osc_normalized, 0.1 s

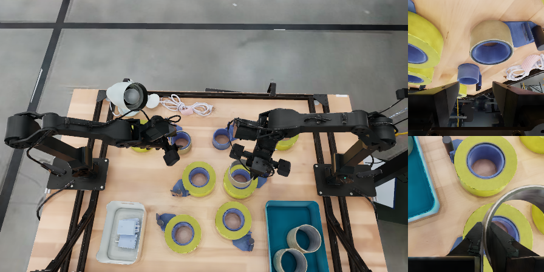R -44 -133 173, -46 16 -87, 33 94 0, 5. L 94 128 122, 29 -59 -75, 89 46 -1, 49. Camera -305 20 1040, 42 1 -91, 2 -100 0

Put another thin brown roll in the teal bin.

[-0.032, -0.014, 0.006, -0.002, 0.000, 0.028, 1.00, 0.015, 0.040, -0.012, 0.010, 0.005, 0.027, -0.21]
